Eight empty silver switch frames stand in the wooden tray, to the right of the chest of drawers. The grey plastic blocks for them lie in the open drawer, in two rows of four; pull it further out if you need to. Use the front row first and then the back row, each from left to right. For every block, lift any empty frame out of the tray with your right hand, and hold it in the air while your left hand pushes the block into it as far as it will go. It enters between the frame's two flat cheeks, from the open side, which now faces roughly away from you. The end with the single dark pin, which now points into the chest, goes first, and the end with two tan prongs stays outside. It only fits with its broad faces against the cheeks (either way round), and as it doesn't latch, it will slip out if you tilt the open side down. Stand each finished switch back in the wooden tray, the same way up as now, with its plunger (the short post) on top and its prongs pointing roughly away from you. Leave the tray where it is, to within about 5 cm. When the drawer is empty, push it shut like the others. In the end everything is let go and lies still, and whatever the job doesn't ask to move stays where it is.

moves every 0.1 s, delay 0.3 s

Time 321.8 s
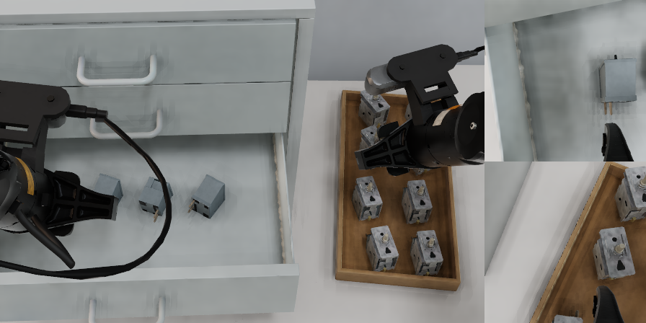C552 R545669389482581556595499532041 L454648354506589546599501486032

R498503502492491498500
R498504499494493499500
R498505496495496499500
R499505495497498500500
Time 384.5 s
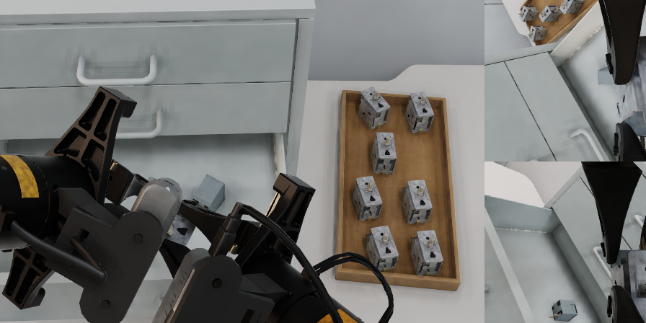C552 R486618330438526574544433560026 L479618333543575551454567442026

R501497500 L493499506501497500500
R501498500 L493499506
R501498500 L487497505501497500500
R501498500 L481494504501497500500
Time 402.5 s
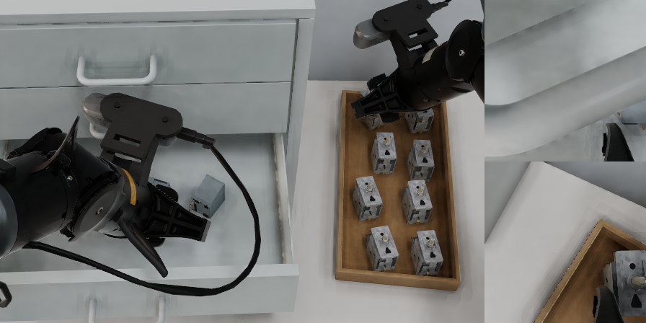C552 R544676411474584547589502545041 L476658358515589544594501465032

R497505501 L500503504
R498503500 L501501502
hold
hold
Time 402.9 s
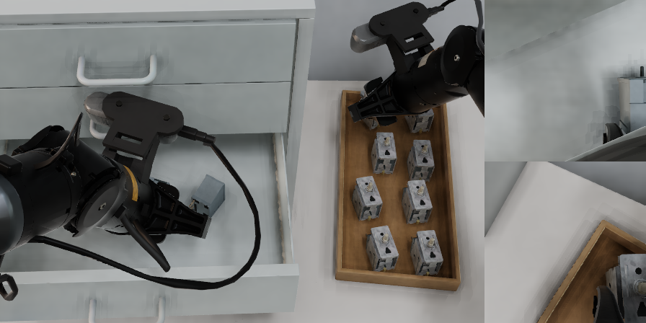C552 R544678412474584547589502545041 L476659360515589544594501465032

hold
hold
hold
hold
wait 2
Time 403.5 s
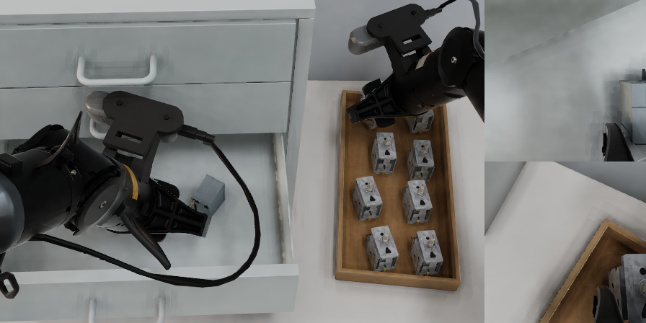C552 R543679412475585547589501545041 L476659360516588544594501465032

hold
R500499501499500500460 L499500500500500500468
R500499500499500500460 L500500500500500500468
R500500499499500500474 L500500500500500500481
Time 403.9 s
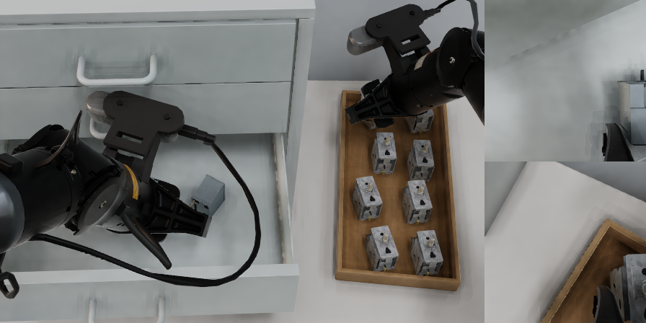C552 R543679412475585547589501545041 L477659360516588544593501465032

R500501499500500500475 L499500500500500500481
R500500500500500500475 L499500499499500500481
R500500500500500500475
R500484499502500501490 L501486485
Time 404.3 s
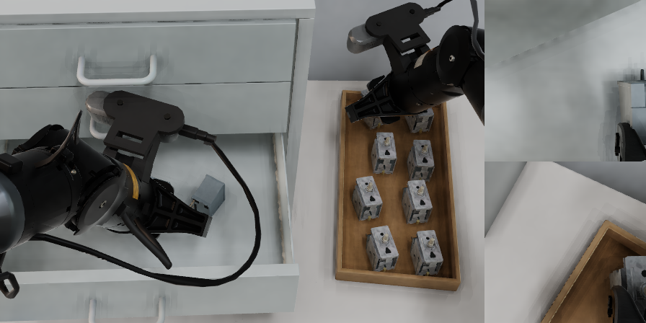C552 R543679412475585547589501545025 L477659360516588544593501464019

R500469498504499502490 L502473470
R502455495508500504490 L499464460500501502490
R503443495512500505490 L498462455500502503490
R505444489513500503490 L493469465501506506490
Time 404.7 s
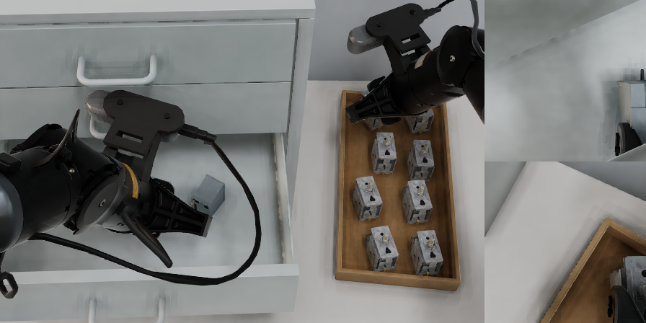C552 R543678411475585546589501545025 L477658359517588544593500464019

R507450483511500501490 L490476476501509508490
R508459480509501499490 L490481483501511509490
R505464476508500498490 L490484487501513510490
R502467472508500497490 L491485489501514510490
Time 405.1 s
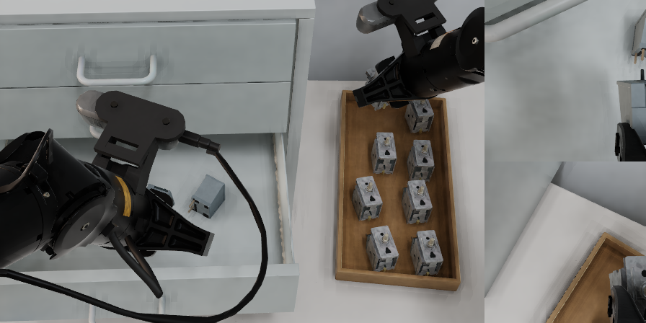C552 R543663407472580553589500546025 L478645348517588545592502461019

R500467469508499497490 L492485490502514510490
R498475479507499498490 L494488493501510507490
R495477477507498498490 L495486494502509506490
R493478472508497497490 L495485495502510507490
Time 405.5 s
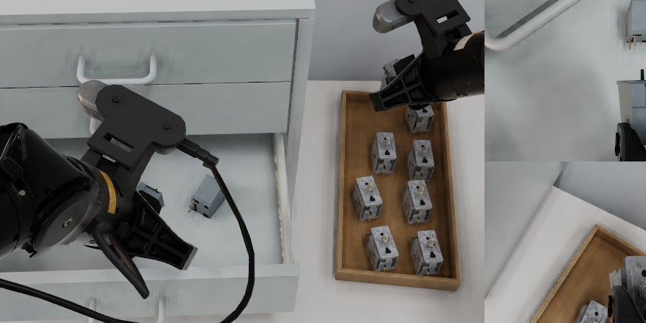C552 R545653398475577558588494546025 L475641345515588544585511448019

R491477466508496496490 L494484494502512508490
R492480475507497497490 L495486495502510506490
R490481475508496497490 L495487494502510506490
R488482471510495496490 L494486494502511506490
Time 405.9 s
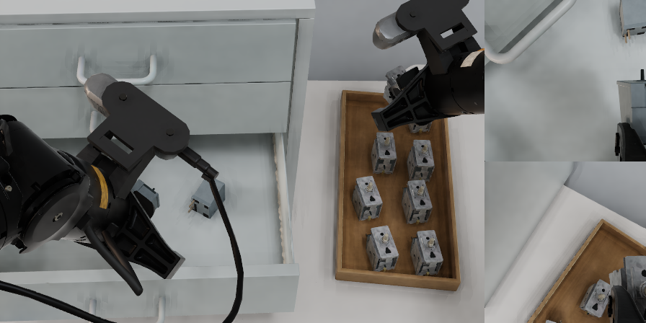C552 R543646388476574562587488549025 L474638344514588545577518439019

R485482465511494496490 L494485494502512507490
R488484474509496497490 L495487495502510506490
R486485475509495497490 L494488496502510506490
R483485473510494497490 L493487495502511507490
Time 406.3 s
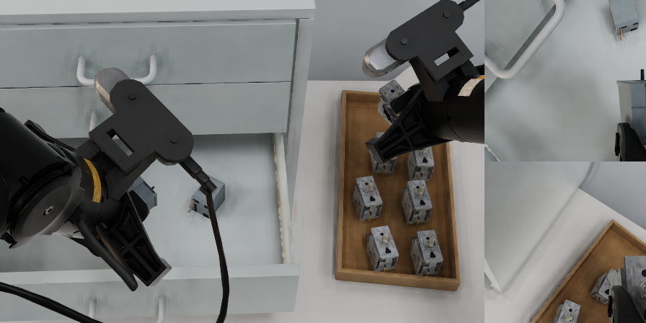C552 R539641378475571566583480552025 L474634343515588545566525429019

R479485468512492496490 L493486495502512507490
R484487476510494497490 L494488495502509506490
R482486478511493498490 L494488495502509506490
R478485476512492498490 L494487495502511506490
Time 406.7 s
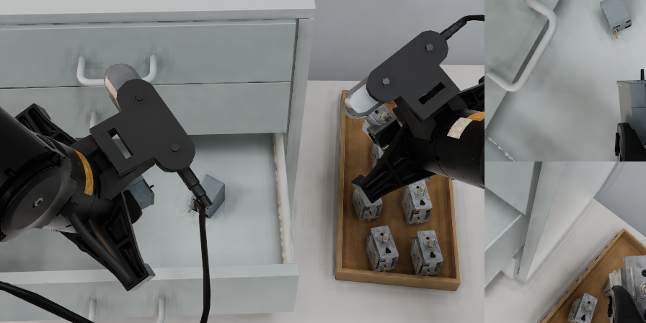C552 R533637368473566570578472556025 L473632343515588545555531422019

R474484472514491497490 L493486495502513508490
R481488480510493498490 L494489495502510506490
R481487482511493498490 L494489495502509505490
R477486480511493499490 L494488494502510506490
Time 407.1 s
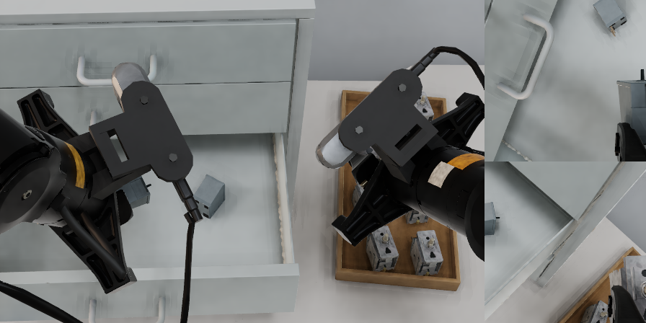C552 R527634361469560574572465559025 L472629342515588546544535418019

R471484476513491499490 L493487494502513507490
R480487483510493499490 L494490494501509506490
R480487484510494500490 L494490495501509505490
R476485482511493500490 L494489494502510506490
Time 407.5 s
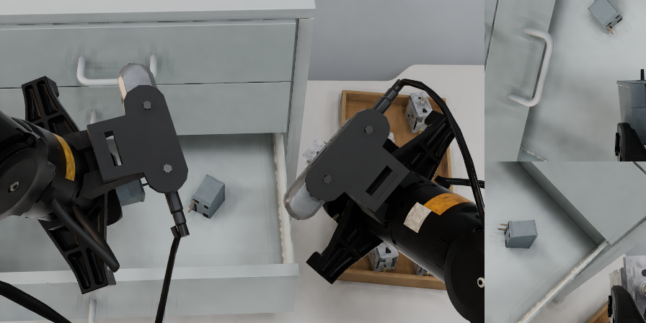C552 R517631352462551577564455562025 L471626341515587546529541413019

R470483478513491500490 L494488494503512507490
R478486484510493500490 L495490495502509505490
R479486484509494501490 L495490495502509505490
R476485481509493502490 L494489494502510506490
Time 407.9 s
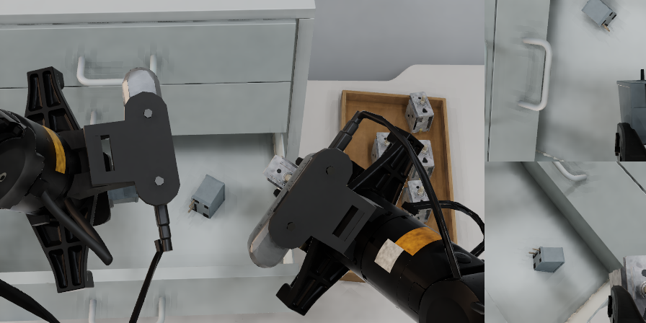C552 R508627346454544577557447563025 L470624341516587546514544412019

R470482477511491502490 L494488494502512507490
R477485482510493502490 L494490494501509505490
R478485481510494502490 L494490494501509505490
R476485479510493502490 L494490494502510506490
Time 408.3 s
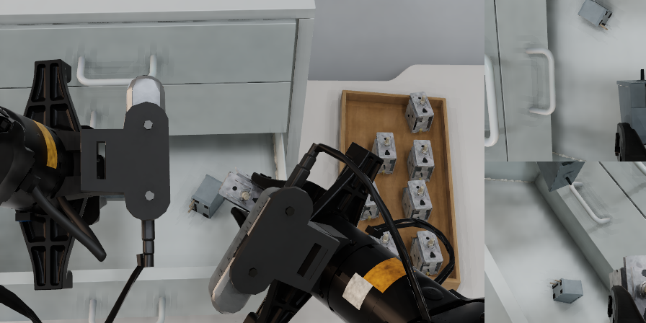C552 R499624339446536576551441563025 L470622340516587547500548412019

R472485475510492502490 L494489494503512507490
R479489481508494502490 L495491494502510506490
R489494491505498501490 L494489493502513507490
R497499499 L493487493503516509490
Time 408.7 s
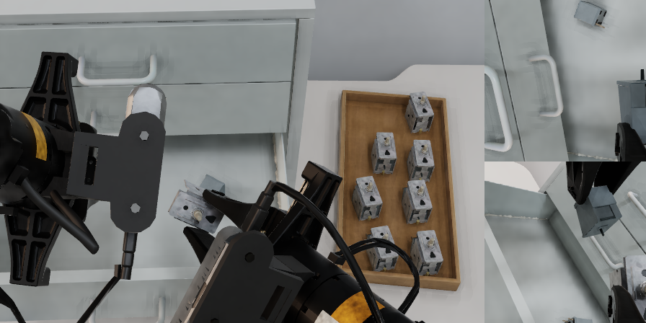C552 R490619332438527574546436562025 L469619340517587547486550414019

L493485492504519511490
R501500502 L493484492505521511490
R501500502 L493485491505521511490
R501500502 L493485491505521511490
